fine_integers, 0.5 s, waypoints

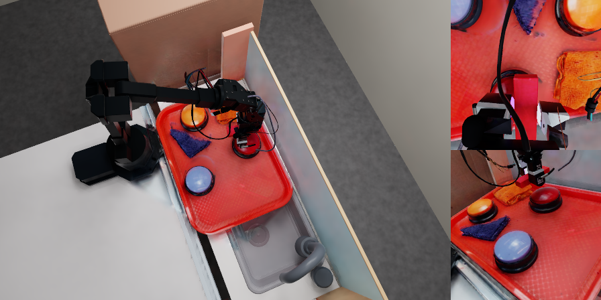R 291 -68 91, -3 -1 -100, 19 98 -1, 25. Camera 161 -304 831, 10 26 -96, 94 -35 0
29128,-6811,9103,-3015,-31024,194,2465

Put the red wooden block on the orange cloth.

30036,237,8271,-238,-31276,118,1210
